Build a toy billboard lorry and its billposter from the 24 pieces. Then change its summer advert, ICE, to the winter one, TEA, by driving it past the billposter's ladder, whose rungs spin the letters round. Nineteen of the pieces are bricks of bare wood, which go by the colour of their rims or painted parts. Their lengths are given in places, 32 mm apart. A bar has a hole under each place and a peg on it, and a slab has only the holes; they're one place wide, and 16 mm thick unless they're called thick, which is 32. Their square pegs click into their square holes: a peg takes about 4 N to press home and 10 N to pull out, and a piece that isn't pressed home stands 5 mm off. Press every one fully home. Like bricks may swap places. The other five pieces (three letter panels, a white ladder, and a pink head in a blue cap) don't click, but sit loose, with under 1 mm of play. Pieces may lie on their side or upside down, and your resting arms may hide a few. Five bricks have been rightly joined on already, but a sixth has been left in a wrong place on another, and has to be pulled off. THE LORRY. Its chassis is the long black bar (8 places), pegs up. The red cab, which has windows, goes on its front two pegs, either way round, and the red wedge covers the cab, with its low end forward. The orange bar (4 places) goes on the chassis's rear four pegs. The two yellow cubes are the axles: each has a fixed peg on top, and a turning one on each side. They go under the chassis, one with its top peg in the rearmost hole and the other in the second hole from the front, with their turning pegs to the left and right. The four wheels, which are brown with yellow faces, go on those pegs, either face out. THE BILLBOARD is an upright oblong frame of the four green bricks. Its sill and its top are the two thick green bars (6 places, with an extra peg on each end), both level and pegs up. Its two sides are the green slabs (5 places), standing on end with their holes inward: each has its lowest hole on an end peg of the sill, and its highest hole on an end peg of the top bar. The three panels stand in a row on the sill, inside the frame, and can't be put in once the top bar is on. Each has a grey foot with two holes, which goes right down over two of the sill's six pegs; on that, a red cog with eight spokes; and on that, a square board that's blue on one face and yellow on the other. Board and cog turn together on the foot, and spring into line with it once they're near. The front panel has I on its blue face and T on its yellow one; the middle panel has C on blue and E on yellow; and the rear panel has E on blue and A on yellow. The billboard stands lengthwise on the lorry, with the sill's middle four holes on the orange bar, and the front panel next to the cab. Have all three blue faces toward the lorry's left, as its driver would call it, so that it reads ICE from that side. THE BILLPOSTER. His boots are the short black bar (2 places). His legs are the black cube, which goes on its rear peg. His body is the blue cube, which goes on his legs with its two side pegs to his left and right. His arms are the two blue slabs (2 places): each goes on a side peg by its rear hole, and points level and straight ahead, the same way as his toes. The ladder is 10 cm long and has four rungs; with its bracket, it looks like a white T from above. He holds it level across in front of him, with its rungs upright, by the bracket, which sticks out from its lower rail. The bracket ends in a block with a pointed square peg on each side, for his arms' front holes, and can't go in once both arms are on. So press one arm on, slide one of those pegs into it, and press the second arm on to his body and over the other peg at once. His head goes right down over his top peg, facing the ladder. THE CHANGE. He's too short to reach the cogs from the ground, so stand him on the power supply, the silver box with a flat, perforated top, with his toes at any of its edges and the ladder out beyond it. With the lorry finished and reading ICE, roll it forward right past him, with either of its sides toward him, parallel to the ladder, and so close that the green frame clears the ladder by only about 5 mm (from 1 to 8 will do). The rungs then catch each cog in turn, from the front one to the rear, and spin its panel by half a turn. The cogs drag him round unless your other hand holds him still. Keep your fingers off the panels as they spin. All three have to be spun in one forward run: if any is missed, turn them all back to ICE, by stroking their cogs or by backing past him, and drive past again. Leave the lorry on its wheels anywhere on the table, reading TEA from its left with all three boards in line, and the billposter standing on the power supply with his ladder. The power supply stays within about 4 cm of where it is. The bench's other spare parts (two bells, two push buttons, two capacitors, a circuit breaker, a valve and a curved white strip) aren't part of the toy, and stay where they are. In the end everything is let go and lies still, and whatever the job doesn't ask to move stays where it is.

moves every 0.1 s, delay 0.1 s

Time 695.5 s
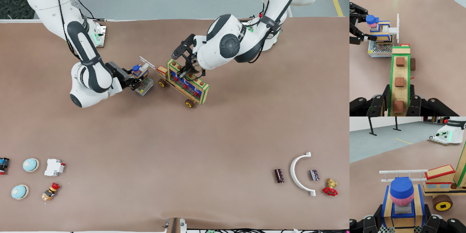C570 R447733397558548565575499434064e383606425 L500705383462587532565501576032e605596436

R497502499 L479503520
R497502499 L479503520500497499490
R497502499e492497500 L480503518500497499490
R497502499e491497500 L483503515500497499490
